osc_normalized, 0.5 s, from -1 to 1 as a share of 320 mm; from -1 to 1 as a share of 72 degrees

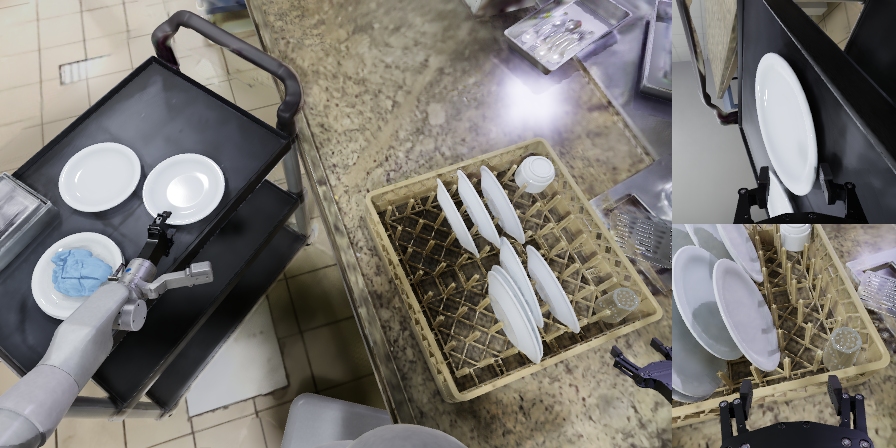R 357 -425 216, 75 33 -58, 39 -92 -1, 71. L 449 555 94, 91 11 -41, -40 -6 -91, 48. Camera 121 80 1026, 41 9 -91, 22 -98 0

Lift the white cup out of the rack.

[0.129, 0.003, -0.014, 0.080, -0.040, -0.020, -1.00, 0.001, 0.000, 0.001, 0.000, 0.000, 0.000, -0.36]
